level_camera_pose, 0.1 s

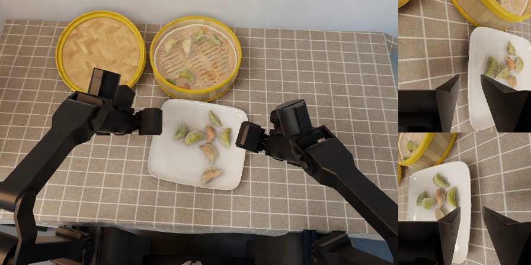R 151 733 270, -38 83 41, 88 46 -12, 33. L -137 732 315, 44 85 27, 90 -42 -15, 32. Camera 801, 1 93 38, 100 -1 0
R538683317462583541588546488033 L466683329544585527590458485032

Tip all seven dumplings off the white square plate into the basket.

R537684317462583541588547487033 L466684328545585527589457484032
